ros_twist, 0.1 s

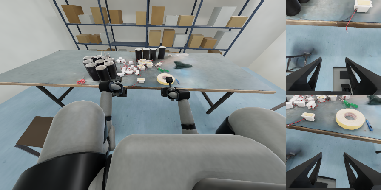R 555 -125 88, 78 12 -62, 15 -99 0, 60. L 524 234 85, 59 -1 -80, -1 -100 1, 67. Base. Camera 64 61 547, 69 0 -72, 0 -100 1

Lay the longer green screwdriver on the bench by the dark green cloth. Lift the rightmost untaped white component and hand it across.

right_twist: {linear: {x: 0.000, y: 0.000, z: 0.000}, angular: {x: 0.00, y: 0.00, z: 0.00}}
right_gripper: {position: 0.060}
left_twist: {linear: {x: 0.000, y: 0.000, z: 0.000}, angular: {x: 0.00, y: 0.00, z: 0.00}}
left_gripper: {position: 0.068}
cmd_vel: {linear: {x: 0.046, y: -0.021}, angular: {z: 0.00}}
